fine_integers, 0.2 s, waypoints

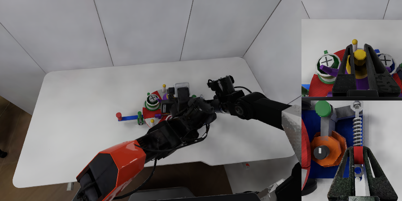R 380 -222 90, 50 3 -86, 5 -100 0, 9. L 377 -46 215, 96 6 -26, 6 -100 -2, 13. Camera 73 61 688, 51 -5 -86, -9 -100 0
37961,-22230,8954,-30165,-687,-8167,941,37698,-4556,21488,-24516,-551,-18830,1346

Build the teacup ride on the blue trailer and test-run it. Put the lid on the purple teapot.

37972,-22251,8973,-30163,-677,-8175,0,37728,-4450,21507,-24528,-552,-18831,2588
